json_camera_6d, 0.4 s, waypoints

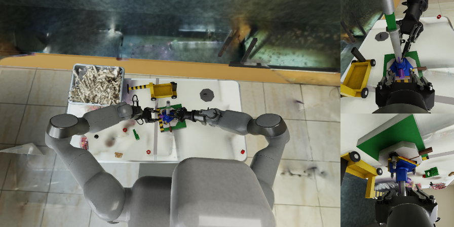R -9 -3 1319, -83 -10 55, -31 90 -31, 22. L -70 17 1323, 65 7 76, 13 97 -21, 42. Camera 1388, 1 -31 -95
{"right": {"position": [-0.009, -0.003, 1.319], "rotation": [0.461, 0.427, 0.778, -0.309, 0.899, -0.310], "gripper": 0.022}, "left": {"position": [-0.070, 0.017, 1.323], "rotation": [0.749, -0.237, -0.619, 0.133, 0.969, -0.210], "gripper": 0.042}}

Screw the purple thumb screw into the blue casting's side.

{"right": {"position": [-0.009, -0.003, 1.319], "rotation": [0.461, 0.428, 0.778, -0.310, 0.899, -0.311], "gripper": 0.000}, "left": {"position": [-0.078, -0.001, 1.334], "rotation": [0.690, -0.537, -0.485, 0.114, 0.742, -0.660], "gripper": 0.043}}
